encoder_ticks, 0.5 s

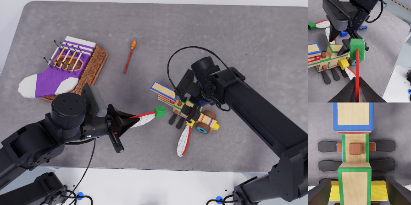R joints 25 92 70 -53 -8 -35, 296 -133 95, 13 24 -96, 88 -47 0, 57. L joints -47 54 51 -26 21 -7, 181 39 260, 32 -84 -44, -83 -48 30, 3. Camera -12 -14 824, 39 1 -92, 3 -100 0
2335,3094,2846,1441,1952,1648,57,1514,2657,2629,1758,2284,1965,3

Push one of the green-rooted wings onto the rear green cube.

2340,3109,2820,1474,1948,1652,58,1514,2657,2629,1758,2284,1964,0
